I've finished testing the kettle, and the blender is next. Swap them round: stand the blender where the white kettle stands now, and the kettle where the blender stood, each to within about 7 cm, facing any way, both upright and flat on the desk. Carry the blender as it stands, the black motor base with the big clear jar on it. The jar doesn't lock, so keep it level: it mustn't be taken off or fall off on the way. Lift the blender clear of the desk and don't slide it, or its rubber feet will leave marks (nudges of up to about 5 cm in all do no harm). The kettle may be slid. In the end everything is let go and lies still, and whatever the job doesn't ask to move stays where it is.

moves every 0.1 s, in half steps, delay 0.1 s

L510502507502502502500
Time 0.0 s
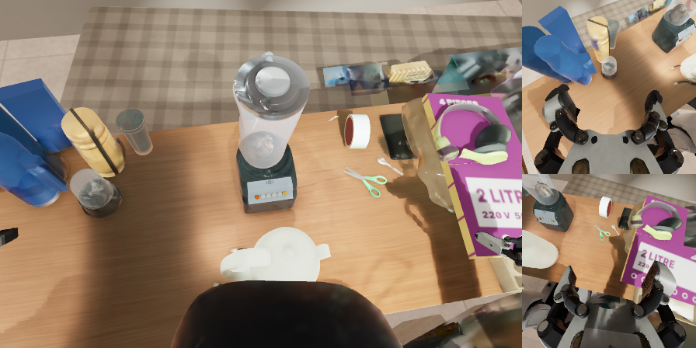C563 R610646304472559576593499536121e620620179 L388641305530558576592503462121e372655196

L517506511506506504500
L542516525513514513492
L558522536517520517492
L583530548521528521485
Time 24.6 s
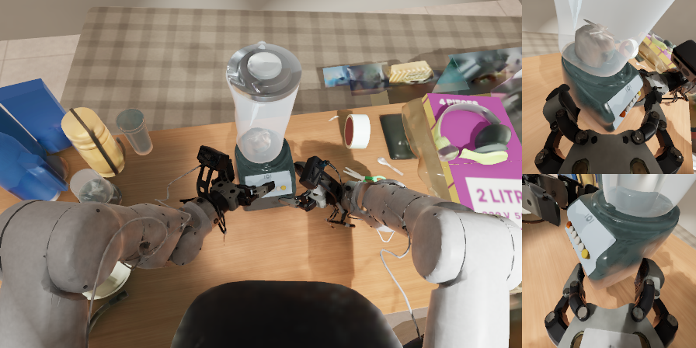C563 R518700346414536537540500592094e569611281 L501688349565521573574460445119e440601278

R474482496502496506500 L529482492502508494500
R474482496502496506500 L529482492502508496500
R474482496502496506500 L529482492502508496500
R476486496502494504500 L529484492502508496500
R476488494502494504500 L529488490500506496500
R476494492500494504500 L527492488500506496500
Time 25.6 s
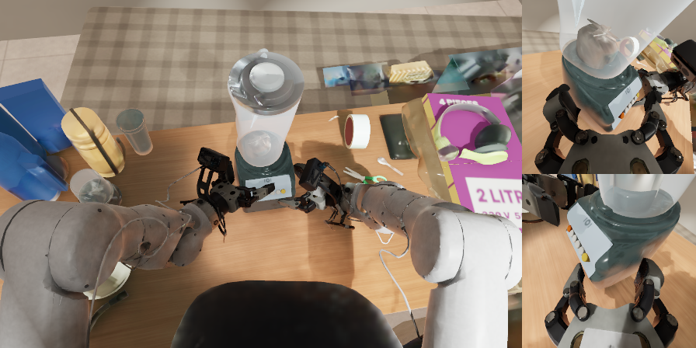C563 R518702346414536537540500592094e569612281 L501689349566522572574460445119e441601278

R485500491 L521502487500506496500
R490500493500496502514 L513506491500504498500
R496502496500498500511 L505510492498502500500
R502502500500500498522 L500512494
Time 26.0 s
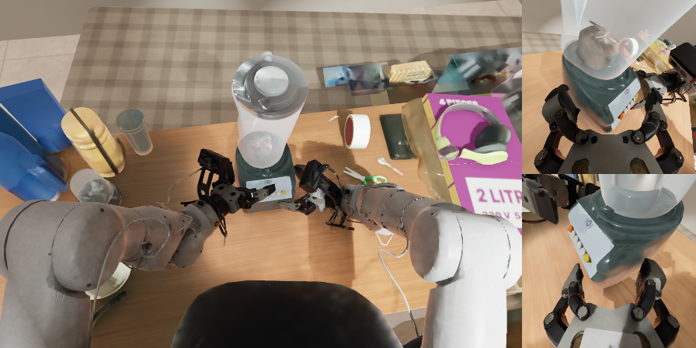C563 R518703345414535536539500592101e569612281 L501689349566521572573460445121e441602279

R512504505500502498516 L494512498498500502500
R510506505502506498510 L494510496500502502500
R504506504506508498500 L494508494502506502500
R496512500510512497500 L495508488504512500500
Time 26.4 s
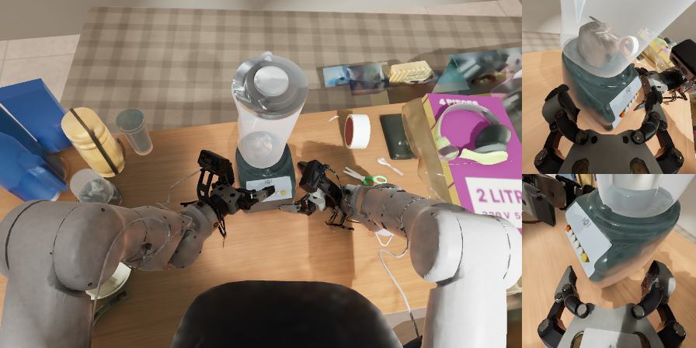C563 R519703346415535539541498591119e569612281 L501690348567521571573461444121e441603279

R490510501514514497500 L495506488506512498500
R488508497508510499500 L495508492504508498500
R492506497508508501500 L494508494502506500500e486510505
R494508500510510499500 L494504496e486508503
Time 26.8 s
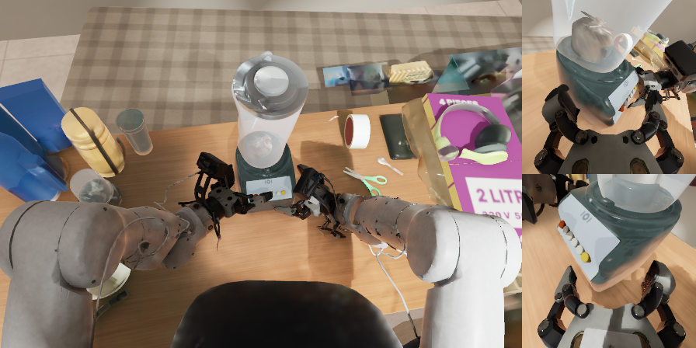C563 R518705347419533549549490587119e567612282 L501691346572518567568463437121e440605280

R492512497508510499500 L496504496500504500500
R490510495506508500500 L500504494
R492508497506508500500 L498504498
R494508498506506500500
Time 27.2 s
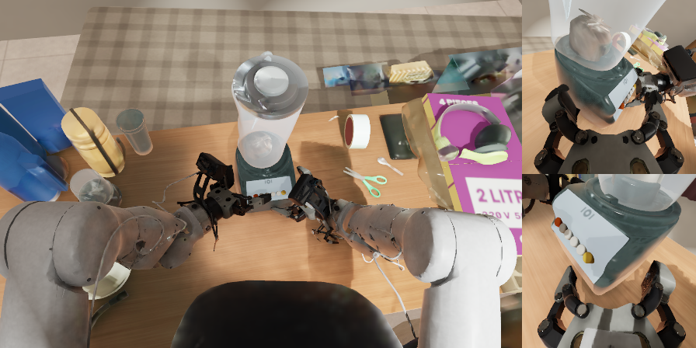C563 R517706347424530557555484582119e567613282 L501691345574517565567463435121e438605280

R494504498
R498502498
hold
hold
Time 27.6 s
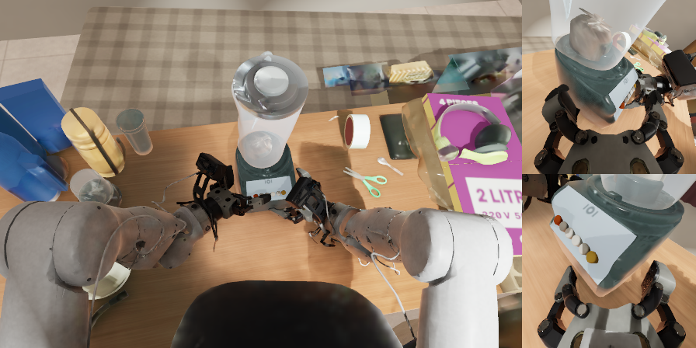C563 R516707347424529559556483581119e566614282 L501691345574518565566463435121e438606280

hold
R496500506 L500500502502502498500
R493500514
R491500511 L502502504
R490500505 L506500502
R488498501 L510498499
